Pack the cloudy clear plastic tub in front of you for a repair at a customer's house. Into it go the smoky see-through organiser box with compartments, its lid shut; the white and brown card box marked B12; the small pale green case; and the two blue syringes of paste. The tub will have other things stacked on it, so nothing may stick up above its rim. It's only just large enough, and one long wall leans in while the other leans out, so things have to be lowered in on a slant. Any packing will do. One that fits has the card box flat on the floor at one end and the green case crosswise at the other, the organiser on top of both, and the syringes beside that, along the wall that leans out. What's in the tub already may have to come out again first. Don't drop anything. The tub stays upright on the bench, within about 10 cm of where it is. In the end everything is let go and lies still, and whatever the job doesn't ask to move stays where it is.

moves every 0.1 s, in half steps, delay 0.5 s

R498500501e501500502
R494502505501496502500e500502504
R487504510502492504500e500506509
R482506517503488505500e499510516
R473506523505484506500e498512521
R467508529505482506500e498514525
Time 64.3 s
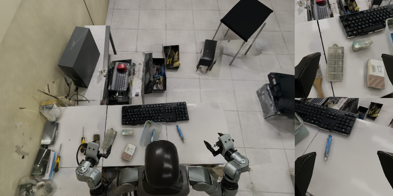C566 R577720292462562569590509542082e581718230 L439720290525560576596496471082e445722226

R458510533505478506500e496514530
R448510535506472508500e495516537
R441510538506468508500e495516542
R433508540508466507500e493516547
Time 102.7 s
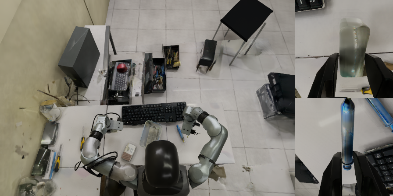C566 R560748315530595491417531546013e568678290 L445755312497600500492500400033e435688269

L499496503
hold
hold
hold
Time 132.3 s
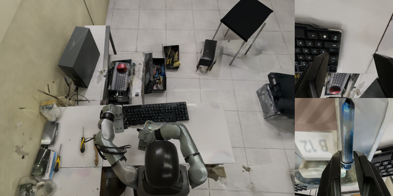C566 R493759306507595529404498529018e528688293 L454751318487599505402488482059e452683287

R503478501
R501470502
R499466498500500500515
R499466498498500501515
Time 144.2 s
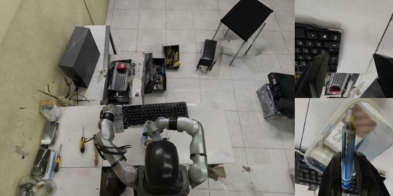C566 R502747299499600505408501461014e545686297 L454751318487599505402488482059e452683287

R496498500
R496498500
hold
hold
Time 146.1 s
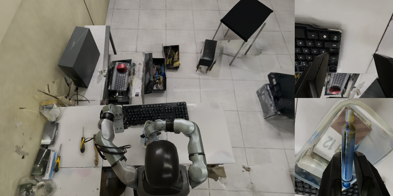C566 R499753298498600503407499463014e542691296 L454751318487599505402488482059e452683287

R507516501
R506516499
R506512499502498499514
R506508499502498499508
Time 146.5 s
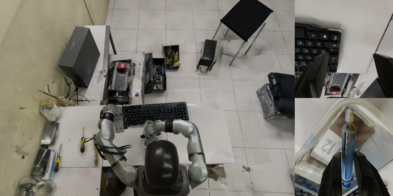C566 R499757298498600503407500463014e541693296 L454751318487599505402488482059e452683287

R506506499501498497505
R506506499
R506506499
R504506498
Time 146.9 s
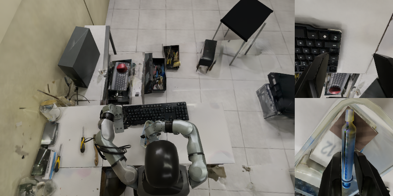C566 R500759298498600504407500463015e541694296 L454751318487599505402488482059e452683287

R502492499
R500478500
R497478499
R496472495499500503540
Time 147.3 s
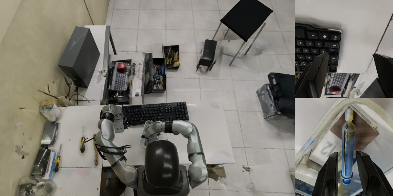C566 R500759298498600504407500463022e541694296 L454751318487599505402488482059e452683287

R497468497499500503540
R497462499499502503540
R495470498498502501526
R497470497498500501513
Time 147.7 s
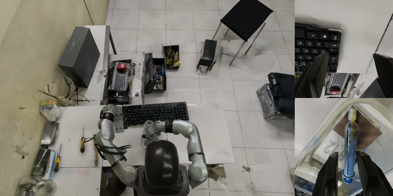C566 R500759299499600505407501462022e541694296 L454751318487599505402488482059e452683287

R495468498
R495464498
R497462497
R497460497
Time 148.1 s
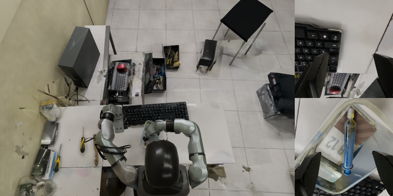C566 R501754299499600505407501462068e542691296 L454751318487599505402488482059e452683287

R497462497
R497474497
R497486497
R497492497
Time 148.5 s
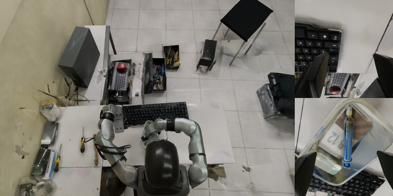C566 R500749299499600505407501462080e543688296 L454751318487599505402488482059e452683287

R496492500
R496492500
R496492502
R497496499
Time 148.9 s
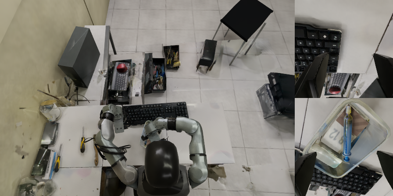C566 R500744299499600505407501462080e544685296 L454751318487599505402488482059e452683287

hold
hold
hold
hold
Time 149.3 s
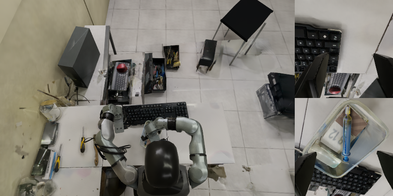C566 R500744298499600505407501462080e544685296 L454751318487599505402488482059e452683287

hold
hold
hold
hold
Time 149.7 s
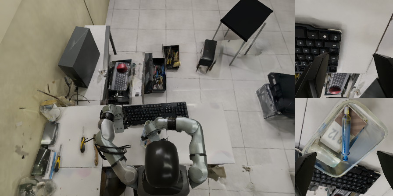C566 R500743298499600504407500462080e544685296 L454751318487599505402488482059e452683287

hold
hold
hold
hold
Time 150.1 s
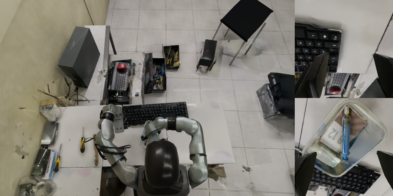C566 R500743298499600504407500462080e544685296 L454751318487599505402488482059e452683287

hold
hold
hold
hold
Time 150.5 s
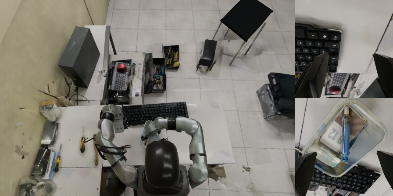C566 R500743298499600504407500462080e544685296 L454751318487599505402488482059e452683287

done
